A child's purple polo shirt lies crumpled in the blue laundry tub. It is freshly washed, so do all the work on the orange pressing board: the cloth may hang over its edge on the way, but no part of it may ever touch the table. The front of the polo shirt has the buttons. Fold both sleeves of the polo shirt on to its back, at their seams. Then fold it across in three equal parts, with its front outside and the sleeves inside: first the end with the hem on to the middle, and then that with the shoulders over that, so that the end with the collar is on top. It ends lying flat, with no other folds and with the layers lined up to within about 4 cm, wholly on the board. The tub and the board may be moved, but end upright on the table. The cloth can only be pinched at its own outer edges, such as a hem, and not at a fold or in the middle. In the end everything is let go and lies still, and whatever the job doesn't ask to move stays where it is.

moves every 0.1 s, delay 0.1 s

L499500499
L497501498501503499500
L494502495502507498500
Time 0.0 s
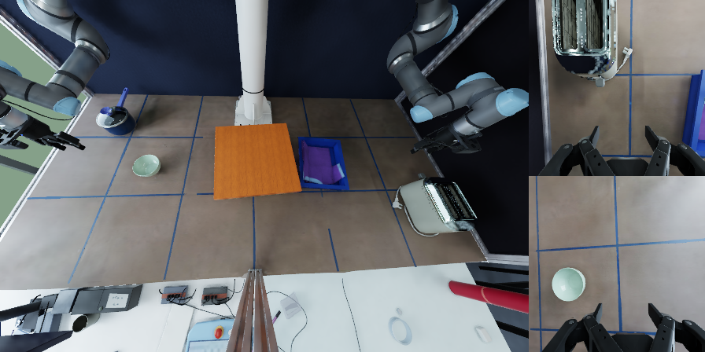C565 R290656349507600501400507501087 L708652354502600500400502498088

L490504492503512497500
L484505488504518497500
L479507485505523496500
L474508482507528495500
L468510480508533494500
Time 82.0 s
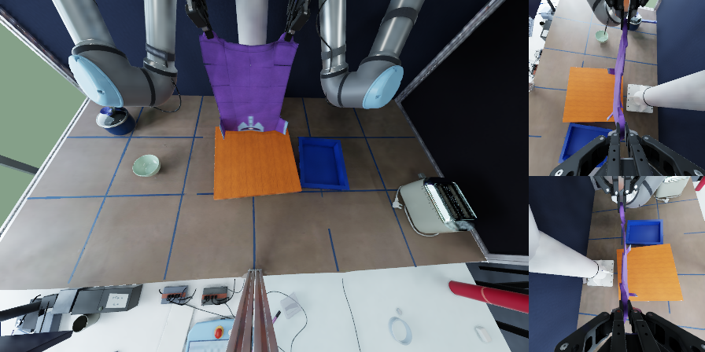C565 R463561395521597515506514401011 L522562400476597507488490599012

R500502505 L499501506
R500502505 L499501506502501499490
R500502505 L498500506
R500502504500498500490 L498500505
R500501504 L498500505
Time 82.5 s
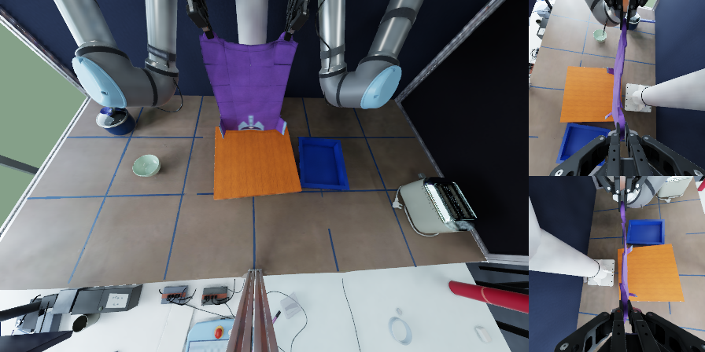C565 R463561396521597516508514401011 L522562402476597509488488599012

R500501504 L499501505
R499501504 L499501505502501500490
R499502505 L499501505
R499502505500498500490 L499501505
R500501504 L499501504
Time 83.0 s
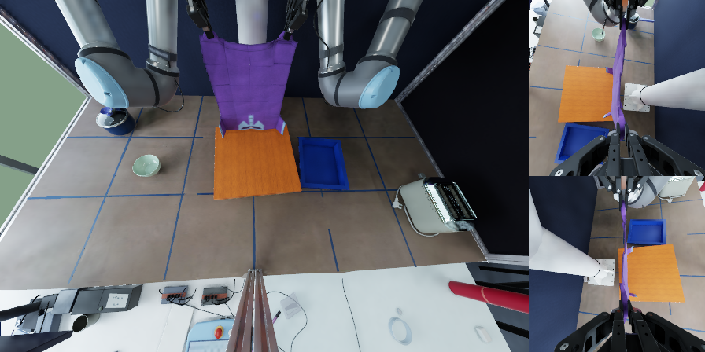C565 R462562397521597516509514401011 L522562403477597510489487598012

R500501503 L499500503
L499500502
hold
hold
hold
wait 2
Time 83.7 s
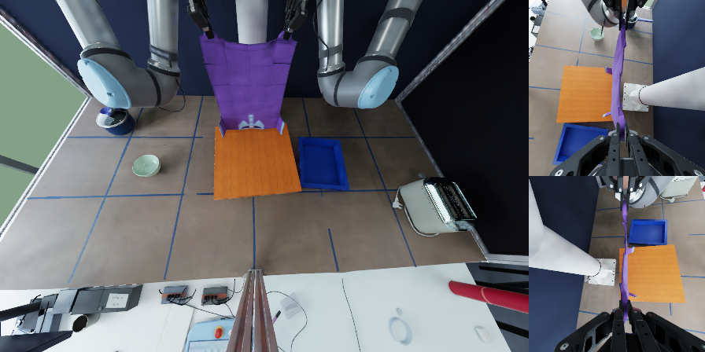C565 R462562398520597516510514402011 L522562404476597511489486598012

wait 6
R501499493 L501500494
R501499487499500500490 L502499488498500500490
R502498481498500499490 L502499482
R502499478497500499490 L503499478497500499490
R502499477497500499490 L503500477497500499490
R502499477497500500490 L503500477
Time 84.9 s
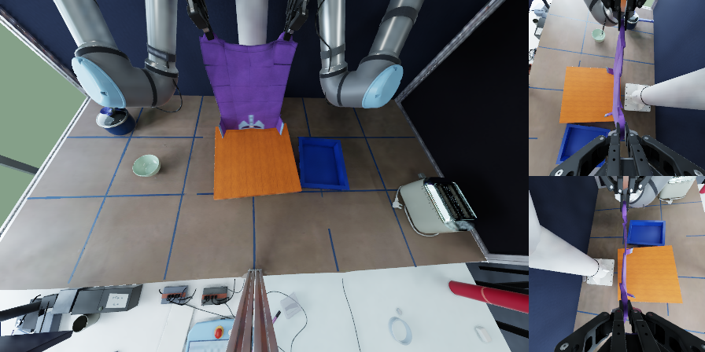C565 R463562395521597515511513401011 L522562401476597510490487599012

R502499478 L503500478497500499490
R502499483498500500490 L503500483
R502499484 L503500484
R501499485498500500490 L503500485
R501499485 L502500485498499500490
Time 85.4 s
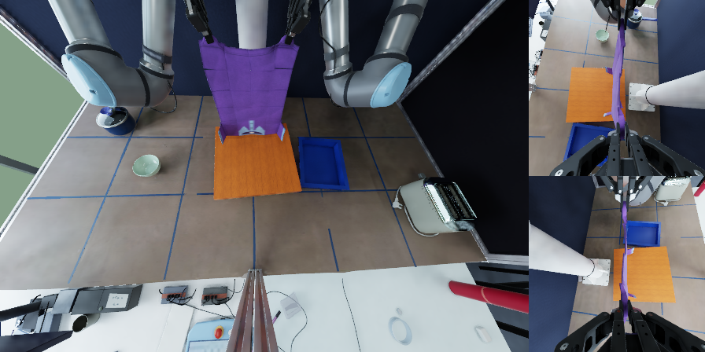C565 R464561389521597512511510401011 L522561395477597507490490599012

R501500486498500500490 L502500486
R501500486 L502500487
R501500487 L502500488
R501500488498500499490 L502500489
R501500489 L502500490499500500490
